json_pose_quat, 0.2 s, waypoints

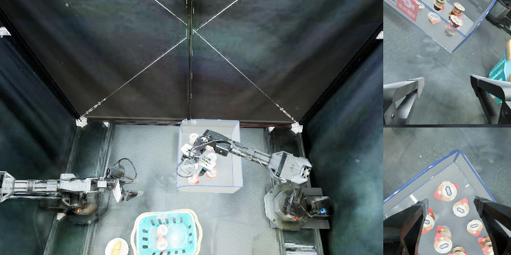R 114 -24 176, -32 24 -92, 57 82 2, 61. L 49 215 115, 15 -83 -53, -79 -42 43, 62. Camera -221 -13 1238, 46 0 -89, 3 -100 1
{"right": {"position": [0.114, -0.024, 0.176], "rotation": [0.191, -0.290, -0.935, -0.070], "gripper": 0.061}, "left": {"position": [0.049, 0.215, 0.115], "rotation": [0.396, 0.798, -0.361, 0.275], "gripper": 0.062}}

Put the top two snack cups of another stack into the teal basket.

{"right": {"position": [0.117, -0.028, 0.116], "rotation": [0.205, -0.308, -0.927, -0.065], "gripper": 0.062}, "left": {"position": [0.049, 0.214, 0.115]}}
